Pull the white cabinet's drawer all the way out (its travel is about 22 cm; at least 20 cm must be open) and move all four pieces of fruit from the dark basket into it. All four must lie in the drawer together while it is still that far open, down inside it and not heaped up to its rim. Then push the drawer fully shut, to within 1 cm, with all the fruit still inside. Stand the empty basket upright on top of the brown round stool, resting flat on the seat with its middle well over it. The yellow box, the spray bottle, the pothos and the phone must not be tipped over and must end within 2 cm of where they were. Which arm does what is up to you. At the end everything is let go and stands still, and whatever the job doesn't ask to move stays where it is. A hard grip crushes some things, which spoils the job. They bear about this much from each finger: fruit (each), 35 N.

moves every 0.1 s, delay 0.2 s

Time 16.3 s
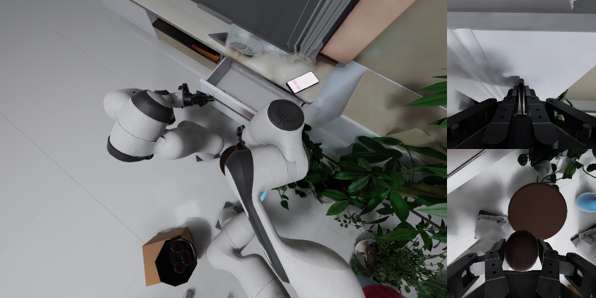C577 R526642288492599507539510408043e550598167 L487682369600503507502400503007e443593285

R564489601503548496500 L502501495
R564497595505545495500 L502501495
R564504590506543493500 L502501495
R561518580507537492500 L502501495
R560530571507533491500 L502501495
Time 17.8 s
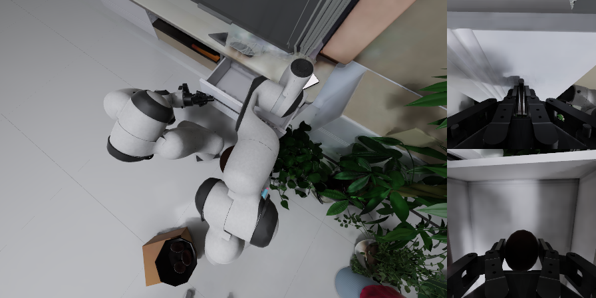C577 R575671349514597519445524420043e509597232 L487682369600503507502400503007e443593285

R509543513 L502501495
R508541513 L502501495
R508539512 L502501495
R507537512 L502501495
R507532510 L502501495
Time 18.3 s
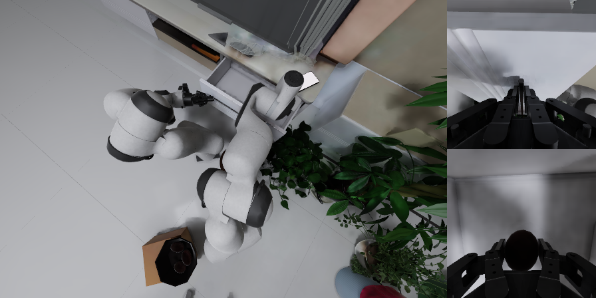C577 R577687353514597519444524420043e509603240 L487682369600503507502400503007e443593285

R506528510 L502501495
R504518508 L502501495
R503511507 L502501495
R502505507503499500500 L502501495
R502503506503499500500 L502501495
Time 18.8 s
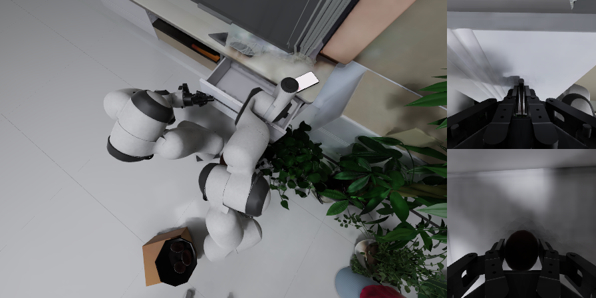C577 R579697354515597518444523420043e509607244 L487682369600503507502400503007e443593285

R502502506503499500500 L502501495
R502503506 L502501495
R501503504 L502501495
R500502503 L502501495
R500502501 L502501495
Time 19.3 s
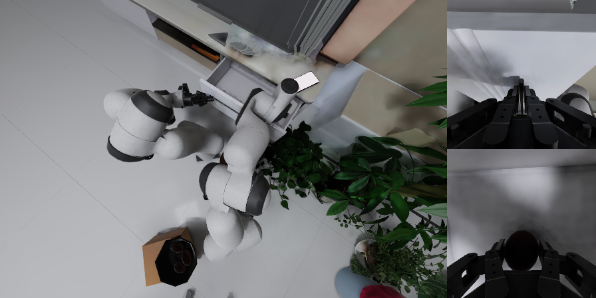C577 R580697355514597520445525421043e509607245 L487682369600503507502400503007e443593285

L502501495
L502501495
L502501495
L502501495
L502501495
R500500499500500500514 L502501495
R500501499500500500514 L502501495
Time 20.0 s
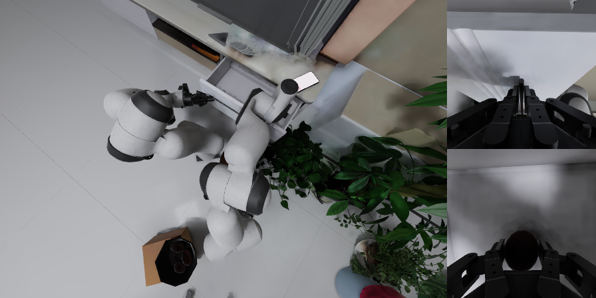C577 R580698356514597521445526421043e510608245 L487682369600503507502400503007e443593285

R498489497500500500511 L502501495
R496478494 L502501495
R493459490 L502501495
R490443485 L502501495
R484425476497499500500 L502501495
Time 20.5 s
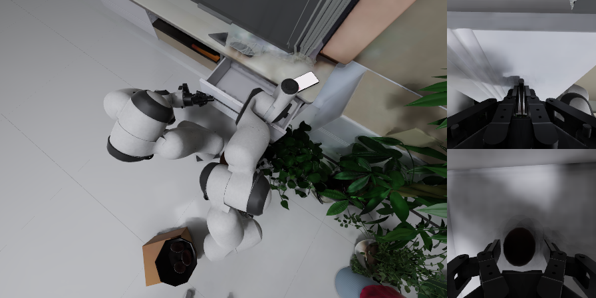C577 R580696356515596522445527421057e510606244 L487682369600503507502400503007e443593285

R480413470496499501500 L502501495
R475407464495498502500 L502501495
R473405461495497503500 L502501495
R467412453493493504500 L502501495
R462419446491490505500 L502501495
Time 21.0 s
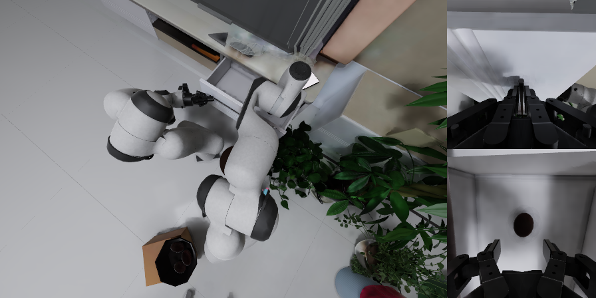C577 R575669352514596523449527418057e510597232 L487682369600503507502400503007e443593285

R452444434488484506500 L502501495
R444465426486479506500 L502501495
R439489418486475506500 L502501495
R436506413486473506500 L502501495
R436514409487473505500 L502501495
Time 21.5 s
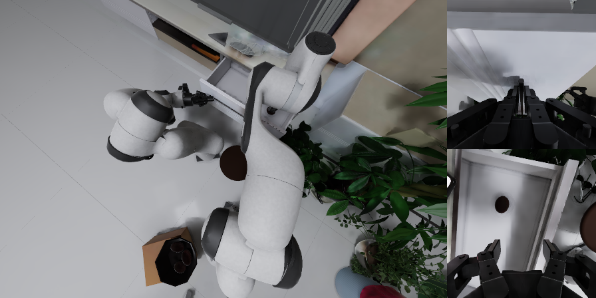C577 R558643335504599515465516408057e517589212 L487682369600503507502400503007e443593285

R438516407488474505500 L502501495
R441516406490475504508 L502501495
R444515405491476502508 L502501495
R447515405491477501506 L502501495
R449515406492477499500 L502501495
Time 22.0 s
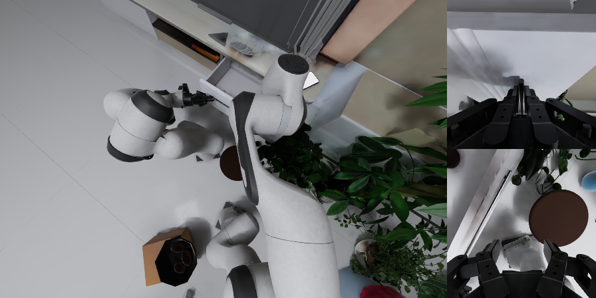C577 R533646308494600499497499400063e530587189 L487682369600503507502400503007e443593285

R451515407492477498500 L502501495
R453515408493477497500 L502501495
R455516409493476496500 L502501495
R457516411494476496500 L502501495
R457516411494475495500 L502501495
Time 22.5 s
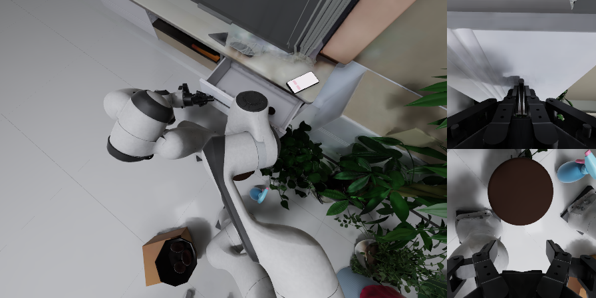C577 R509650277494599487527489404065e541592170 L487682369600503507502400503007e443593285

R456515412494475496500 L502501495
R456515412495474496500 L502501495
R457515413495473495500 L502501495
R459516413496472495500 L502501495
R460517414496471494500 L502501495
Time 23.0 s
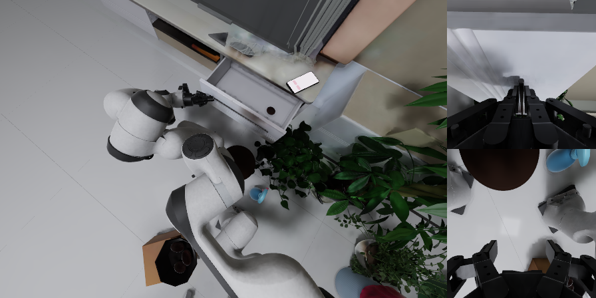C577 R488655247504598479557481420065e550599161 L487682369600503507502400503007e443593285

R463518415497470494500 L502501495
R465518416498470494500 L502501495
R468519416498470494500 L502501495
R470520417499470494500 L502501495
R472523418499470494500 L502501495
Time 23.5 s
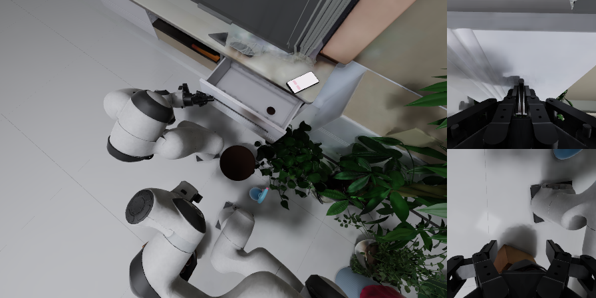C577 R469661215516596479583475450065e557602163 L487682369600503507502400503007e443593285

R472526419500470495500 L502501495
R474529420500470495500 L502501495
R475531420500471495500 L502501495
R478533421500472496500 L502501495
R480534422499473496500 L502501495
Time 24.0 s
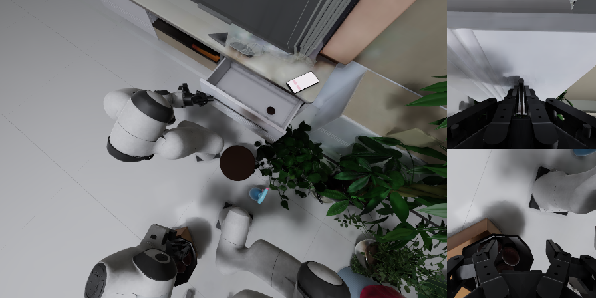C577 R456669181527595486595471486065e556599171 L487682369600503507502400503007e443593285

R484534427499476496500 L502501495
R487535433499478496500 L502501495
R494533453500485496500 L502501495
R500532471500490496500 L502501495
R502520488500496497500 L502501495
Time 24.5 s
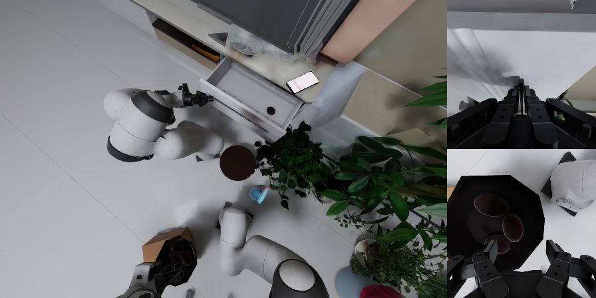C577 R450683153531595495594470518065e545592177 L487682369600503507502400503007e443593285

R502511497 L502501495
R502504501 L502501495
R502501501 L502501495
R503500502 L502501495
R503500502 L502501495
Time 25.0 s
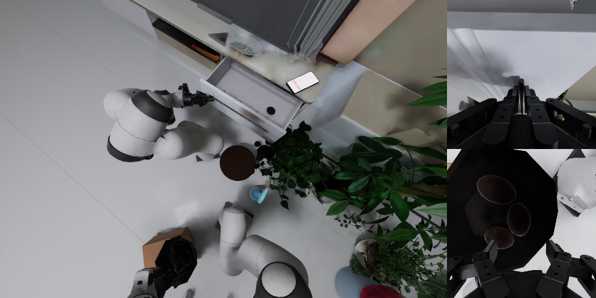C577 R449689147534594497592468524065e538589177 L487682369600503507502400503007e443593285

R503500502 L502501495
R503500502 L502501495
R503500501 L502501495
R502500501 L502501495
R501499501 L502501495
R501499501 L502501495
R500499501 L502501495
L502501495
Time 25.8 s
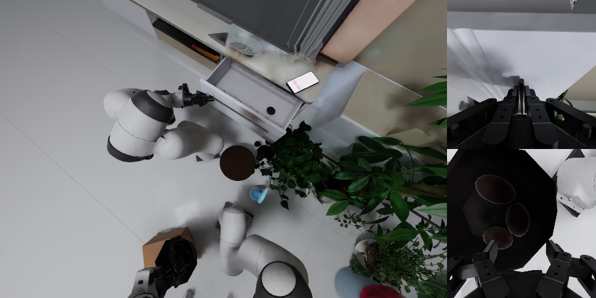C577 R450690147534594497591468524065e538589178 L487682369600503507502400503007e443593285

L502501495
L502501495
L502501495
R502510503500498499487 L502501495
R503520505500497499487 L502501495
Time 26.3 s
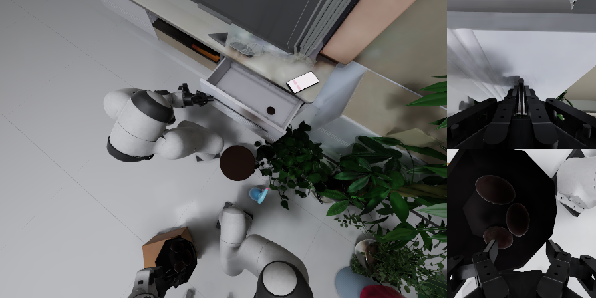C577 R450689147534594497592468523065e538590178 L487682369600503507502400503007e443593285

R505533507499495499490 L502501495
R505543509498493499500 L502501495
R505543508498493498500 L502501495
R504538506498494498500 L502501495
R502531503498495499500 L502501495
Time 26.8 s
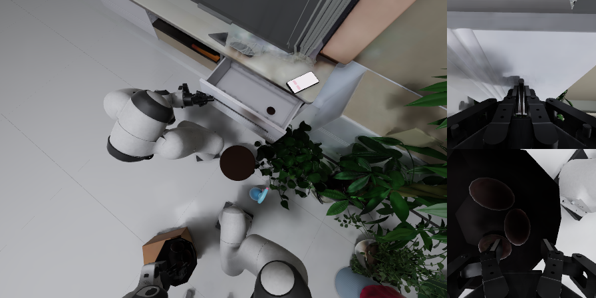C577 R452697150535594498591467525053e537589178 L487682369600503507502400503007e443593285

R500526501498496500500 L502501495
R500524499498496500500 L502501495
R500523499498496500500 L502501495
R500517498498497500500 L502501495
R499511496498497500500 L502501495
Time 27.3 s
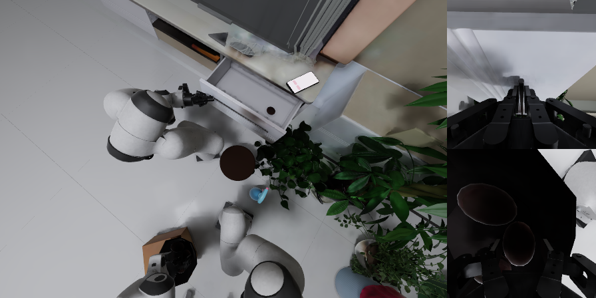C577 R454707152536593498590466527053e533588178 L487682369600503507502400503007e443593285

R498506495498497500500 L502501495
R497504495498497500500 L502501495
R497504495498497500500 L502501495
R497504495498497500500 L502501495
R498503495 L502501495
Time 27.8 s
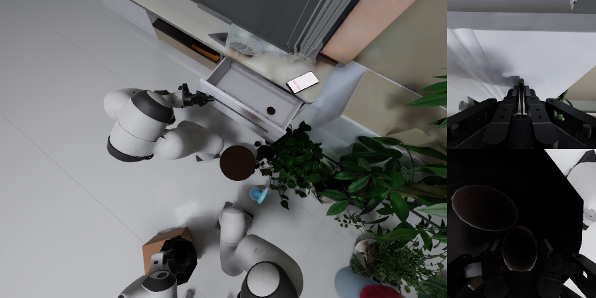C577 R454710153536593498590466528053e531587178 L487682369600503507502400503007e443593285

R498502497 L502501495
R498501498 L502501495
R497500500 L502501495
R497499500 L502501495
R498498500 L502501495
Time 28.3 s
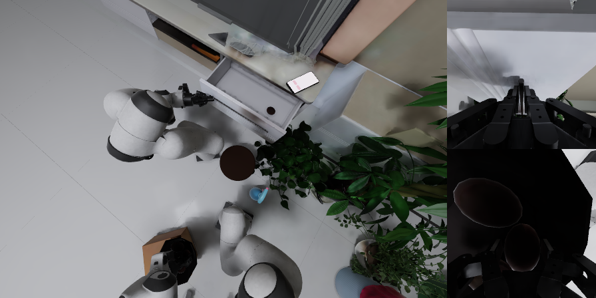C577 R454711152536593498589467530053e530587178 L487682369600503507502400503007e443593285

R499498500 L502501495
L502501495
L502501495
L502501495
L502501495
R501500500500500500492 L502501495
R502500500500500500492 L502501495
R502500500500500500495 L502501495
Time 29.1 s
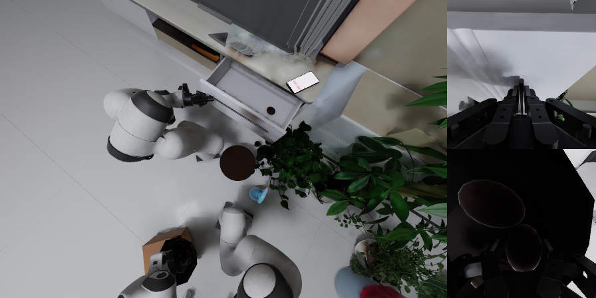C577 R453711152536593497589467530051e529587178 L487682369600503507502400503007e443593285

L502501495
R500492500 L502501495
R498483500 L502501495
R497466501 L502501495
R496452501 L502501495
R496441503 L502501495
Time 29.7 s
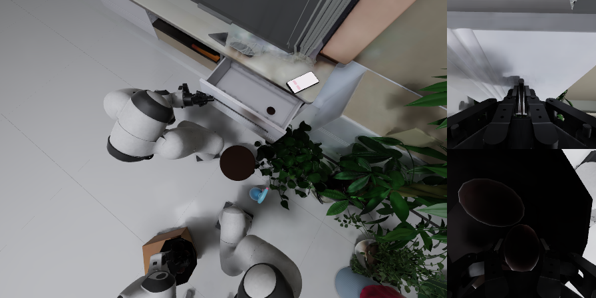C577 R453710151536593497589466531045e530587178 L487682369600503507502400503007e443593285

R497437505 L502501495
R499446507 L502501495
R500456509 L502501495
R501473511503500500500 L502501495
R501485512504501500500 L502501495
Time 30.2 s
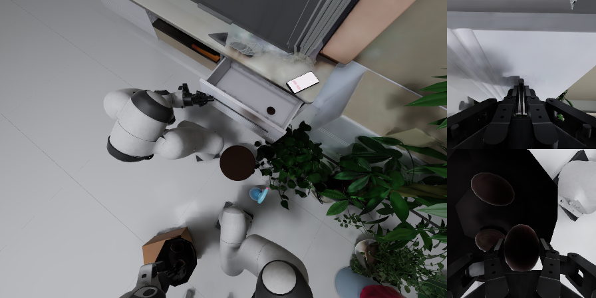C577 R452691149536593495589467531045e538590178 L487682369600503507502400503007e443593285

R501493512504501499500 L502501495
R501496512504501499500 L502501495
R501496512504501499500 L502501495
R501496511504501500500 L502501495
R500496508 L502501495
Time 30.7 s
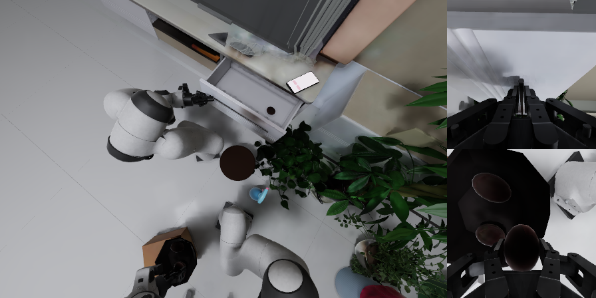C577 R452687149536593495589468532045e541590178 L487682369600503507502400503007e443593285

R500497505 L502501495
R501498501 L502501495
L502501495
R501500498 L502501495
L502501495
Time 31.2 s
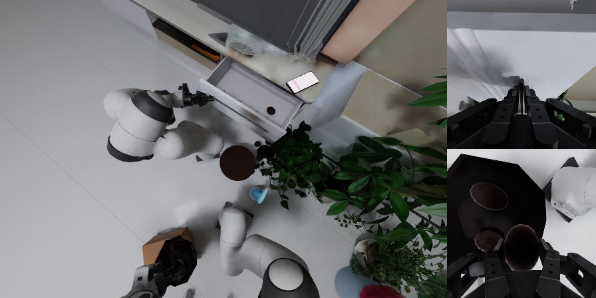C577 R452686152536593497589467530045e541590178 L487682369600503507502400503007e443593285

L502501495
L502501495
L502501495
L502501495
L502501495
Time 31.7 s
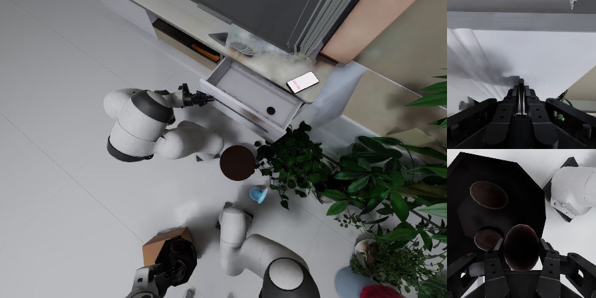C577 R452686152536593498590467530045e542591179 L487682369600503507502400503007e443593285

R502493508500502500500 L502501495
R504484515500504500500 L502501495
R509477533500510500500 L502501495
R512472548500515501500 L502501495
R518471569500522502500 L502501495
R523473583500527503500 L502501495
R530477592500532504500 L502501495
